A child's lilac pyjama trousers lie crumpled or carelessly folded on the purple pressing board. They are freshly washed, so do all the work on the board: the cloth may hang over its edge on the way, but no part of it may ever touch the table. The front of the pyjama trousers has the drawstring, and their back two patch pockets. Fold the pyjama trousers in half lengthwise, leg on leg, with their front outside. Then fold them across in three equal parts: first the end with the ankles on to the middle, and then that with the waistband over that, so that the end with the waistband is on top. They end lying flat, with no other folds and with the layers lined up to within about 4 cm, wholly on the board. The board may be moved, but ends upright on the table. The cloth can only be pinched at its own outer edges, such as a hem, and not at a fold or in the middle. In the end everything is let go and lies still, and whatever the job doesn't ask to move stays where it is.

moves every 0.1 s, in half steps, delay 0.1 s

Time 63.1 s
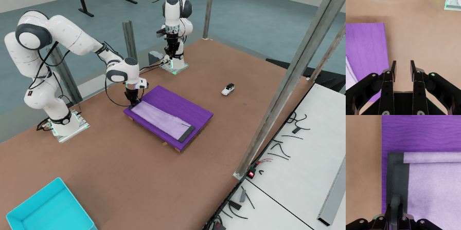C547 R429733487487599509578515439012e350590457 L496681552500600500564500577030e492593671

R498496501
hold
hold
hold
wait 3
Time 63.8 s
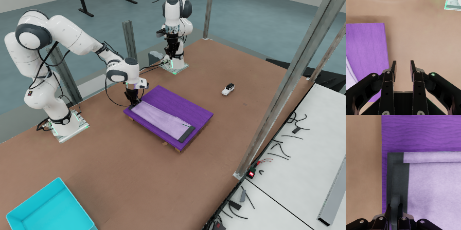C547 R429732487487599509577516439012e350590457 L496681552500600500564500577030e492593671

hold
hold
R508458493503500503490
R517416486505500506490
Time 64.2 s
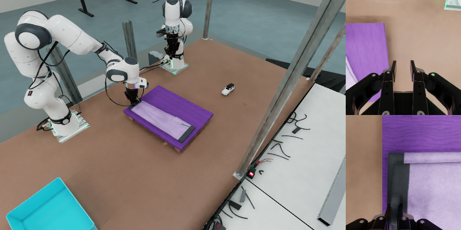C547 R429732487487599509577516439012e349589457 L496681552500600500564500577030e492593671

R533382474508500506490
R545364466511500506490
R555368457514500507490
R562380456516498510490
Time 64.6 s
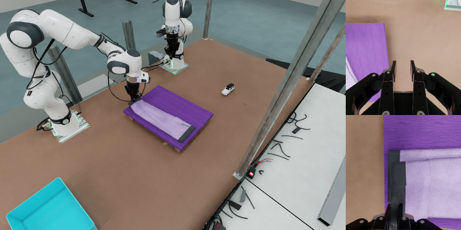C547 R433715483484598508576518438012e343588456 L496681552500600500564500577030e492593671

R577398451518498511490
R588412449519498510490
R593438451519498510490
R596462455519498510490
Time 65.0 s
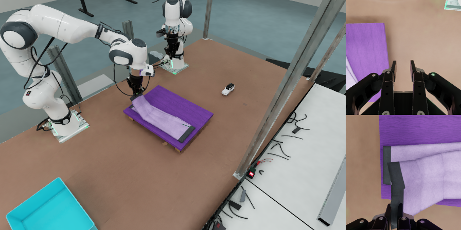C547 R441696473480597511575522438012e343588454 L496681552500600500564500577030e492593671

R593482461518496511490
R596498461518496511490
R601508457516496510490
R601512454515496508490
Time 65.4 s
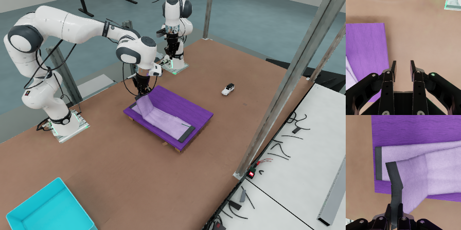C547 R451689465477596515574528438012e351590451 L496681552500600500564500577030e492593671

R601524451515496508490
R601532449515494508490
R598540448514494507490
R598556448514494507490
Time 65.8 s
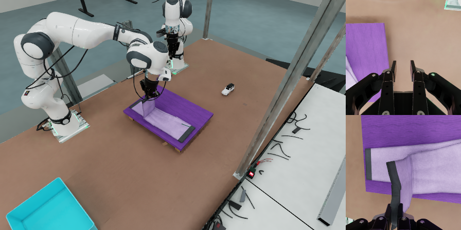C547 R462689457473595519572532439012e364596448 L496681552500600500564500577030e492593671

R594566450511494506490
R581566459511494506490
R573578465508494503490
R565586467507494502490
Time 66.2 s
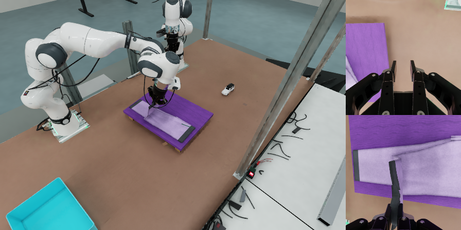C547 R471695450471593522571537440012e375604444 L496681552500600500564500577030e492593671

R550570478506492500490
R545570479506492500490
R543568479506494498490
R541566477506494498490
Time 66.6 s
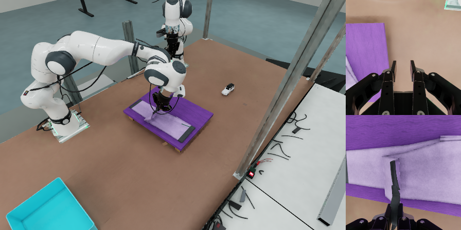C547 R476703447469592523570538440012e382611442 L496681552500600500564500577030e492593671

R537558481506494498490
R537556481505494496490
R536554484505494496490
R535552485505494496490
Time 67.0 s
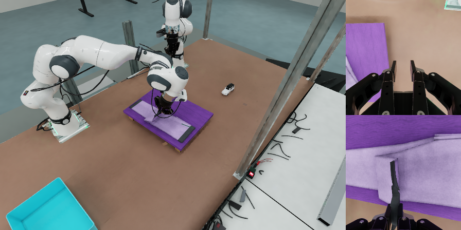C547 R478707445468592524570540440012e385614441 L496681552500600500564500577030e492593671

R535552485505494496490
R535552485503494495490
R532550485503494495490
R532550485503494495490
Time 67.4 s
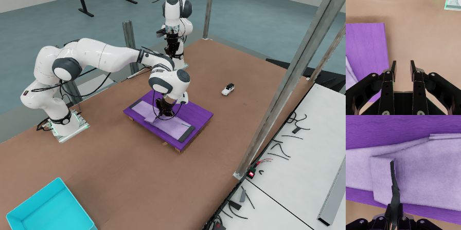C547 R480710444468592524570540440012e387617441 L496681552500600500564500577030e492593671

R531548486505494496490
R529542488505494496490
R526538490505494496490
R525536492505492496490
